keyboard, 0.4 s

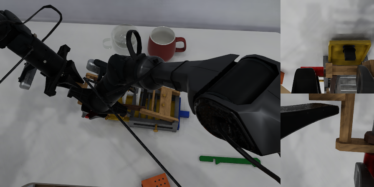R -133 602 323, -49 87 4, 86 49 -11, 12. L -167 582 399, 53 85 -5, 11 -1 99, 14. Camera 694, 0 84 54, 100 0 0

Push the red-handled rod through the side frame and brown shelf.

R> f1 w3 k1 q1 x12 L> s1 x2
